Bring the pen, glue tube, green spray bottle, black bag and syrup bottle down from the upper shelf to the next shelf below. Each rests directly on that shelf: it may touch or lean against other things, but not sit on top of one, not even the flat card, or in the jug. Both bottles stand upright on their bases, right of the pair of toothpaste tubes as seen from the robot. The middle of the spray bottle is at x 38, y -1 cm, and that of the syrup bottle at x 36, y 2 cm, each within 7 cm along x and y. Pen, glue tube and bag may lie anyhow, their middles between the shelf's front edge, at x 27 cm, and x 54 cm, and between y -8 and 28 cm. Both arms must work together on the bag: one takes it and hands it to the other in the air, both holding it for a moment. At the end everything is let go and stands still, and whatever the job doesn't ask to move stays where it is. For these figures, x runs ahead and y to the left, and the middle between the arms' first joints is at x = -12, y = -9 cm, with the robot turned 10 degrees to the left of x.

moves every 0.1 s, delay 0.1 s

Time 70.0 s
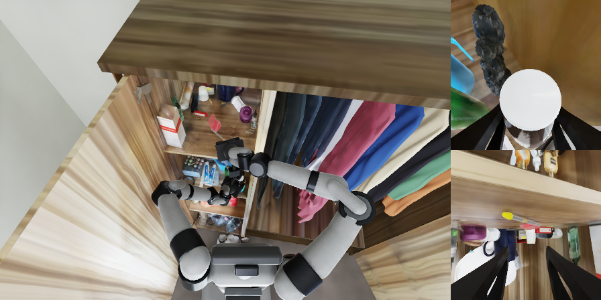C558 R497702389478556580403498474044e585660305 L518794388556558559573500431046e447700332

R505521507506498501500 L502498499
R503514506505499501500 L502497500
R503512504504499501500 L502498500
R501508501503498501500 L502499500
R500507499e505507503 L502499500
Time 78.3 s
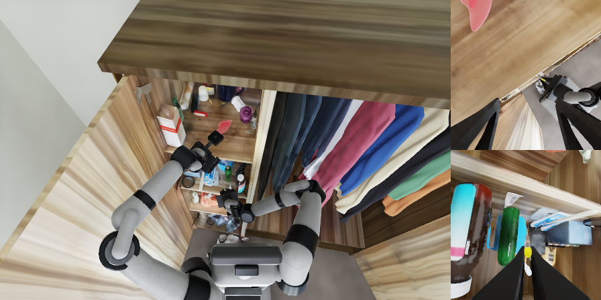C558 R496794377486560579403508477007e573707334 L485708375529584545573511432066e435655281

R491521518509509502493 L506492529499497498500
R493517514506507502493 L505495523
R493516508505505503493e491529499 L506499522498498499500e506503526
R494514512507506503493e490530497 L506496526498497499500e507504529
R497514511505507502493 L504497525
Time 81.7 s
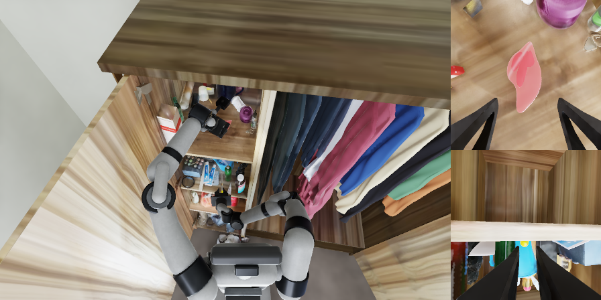C558 R491808385498545589400503497019e562731334 L493705410527587541581503441070e454659314

R502491492 L509512511495500500500
R502490490497499501500 L508511511495500500500
R503492489497499501500 L507510510496500501500
R504495491 L507508506497501501500
R504496493498501500500 L505505502
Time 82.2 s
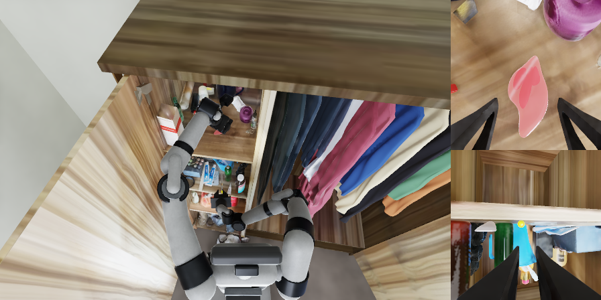C558 R490803380495547588400501494019e565727335 L496710416526590536581500441070e462663321

R503495493 L502504500
R502495493 L500503501
R503497494499500500500 L499503501
R502497494e508500498 L500502501
R502497494498500500500e508500498 L500502501
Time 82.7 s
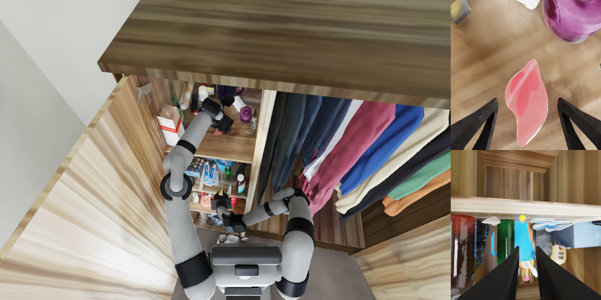C558 R491801377495548588400500494019e566726335 L497712416526590535581500441070e463664323

R502498495 L500502501
R502500496
R502501498
R502501499
R501501499
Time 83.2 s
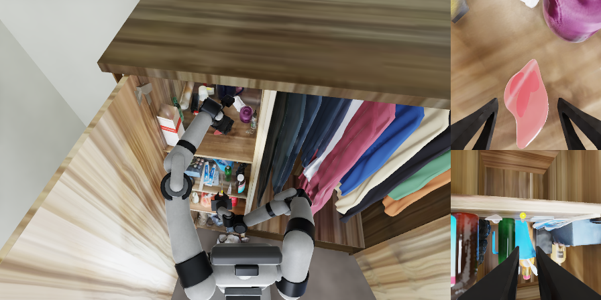C558 R491800376495549587400500494019e567726335 L497712417526590534581499441070e463664323

R502501499
hold
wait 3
L501502500
L501503501
L500503501
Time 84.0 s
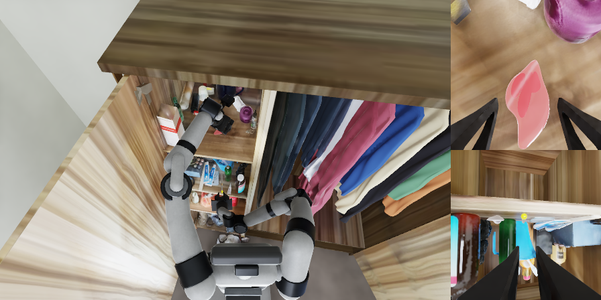C558 R491800375495550587400500494019e568725335 L496712417526590535580500441070e463664323

L500503500
L500502500
L500502500
L499503500
L498503500
L499503500
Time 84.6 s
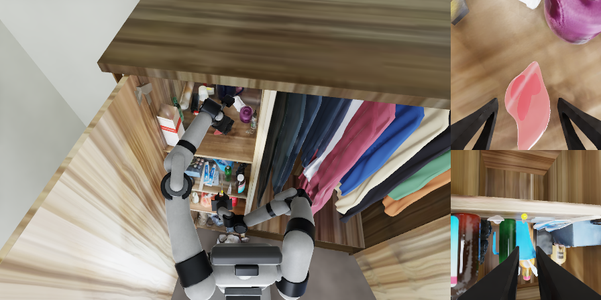C558 R491800375495550587400500494019e568725335 L497713417526590535580500440070e463664323

L498503500
L498503500
L500500500
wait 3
L499501500500500500495
L499502501500500500495
L500503501500500500495
L500503501500500500495
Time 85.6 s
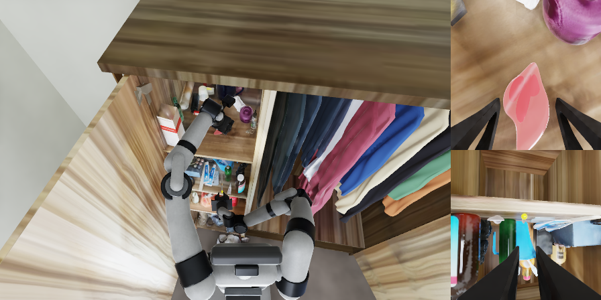C558 R491800375495550587400500494019e568725335 L497713417526590535580500440065e463664323

L500503501500500500495
L500503500500500500495
L501503500500500500495
L500503500499500500495
L500502500499500500495
